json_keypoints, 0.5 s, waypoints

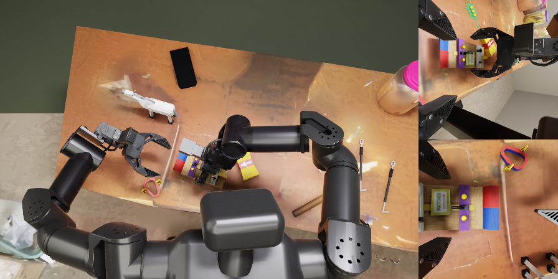R 337 70 42, 10 24 -96, 93 -36 1, 103. L 331 192 129, -30 -81 -50, -94 35 0, 99. Camera 13 58 1315, 32 -1 -95, -1 -100 1
{"right": {"points": [324.9, 41.1, 157.8, 279.4, 92.2, 41.7, 394.3, 48.5, 42.5]}, "left": {"points": [367.3, 289.3, 189.5, 275.3, 213.0, 128.9, 387.1, 171.5, 128.9]}}

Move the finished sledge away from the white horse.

{"right": {"points": [326.9, 49.1, 117.3, 280.7, 100.2, 1.4, 395.6, 56.5, 1.5]}, "left": {"points": [367.7, 289.4, 189.3, 275.4, 213.2, 128.9, 387.5, 171.4, 128.8]}}
